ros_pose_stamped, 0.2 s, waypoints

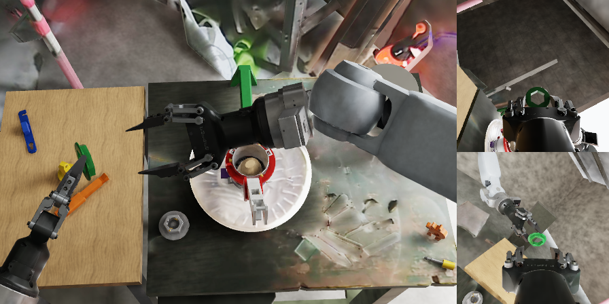R 418 213 264, -18 95 -27, 73 31 61, 60. L 399 298 245, 93 -33 13, -24 -33 91, 58. Camera 92 60 959, 43 4 -90, 8 -100 0
right_pose: {position: {x: 0.4178, y: 0.2131, z: 0.2639}, orientation: {x: -0.272, y: -0.748, z: -0.521, w: 0.308}}
right_gripper: {position: 0.0600}
left_pose: {position: {x: 0.3993, y: 0.2976, z: 0.2446}, orientation: {x: 0.603, y: 0.266, z: 0.547, w: 0.516}}
left_gripper: {position: 0.0577}

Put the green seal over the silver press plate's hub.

right_pose: {position: {x: 0.4195, y: 0.2229, z: 0.2603}, orientation: {x: -0.276, y: -0.742, z: -0.522, w: 0.316}}
right_gripper: {position: 0.0603}
left_pose: {position: {x: 0.3993, y: 0.2976, z: 0.2446}, orientation: {x: 0.602, y: 0.265, z: 0.547, w: 0.517}}
left_gripper: {position: 0.0165}
